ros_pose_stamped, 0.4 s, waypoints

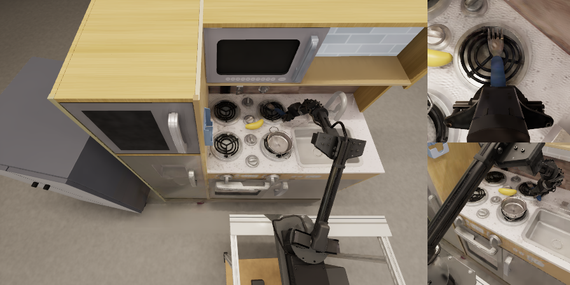R 483 -67 29, 37 32 -87, 67 -74 1, 23. Camera 6 250 767, 44 -1 -90, -3 -100 0
pose: {position: {x: 0.4831, y: -0.0666, z: 0.0285}, orientation: {x: -0.901, y: -0.352, z: -0.239, w: 0.085}}
gripper: {position: 0.0234}

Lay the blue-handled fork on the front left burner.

pose: {position: {x: 0.4680, y: -0.0688, z: 0.0771}, orientation: {x: -0.900, y: -0.355, z: -0.239, w: 0.086}}
gripper: {position: 0.0000}
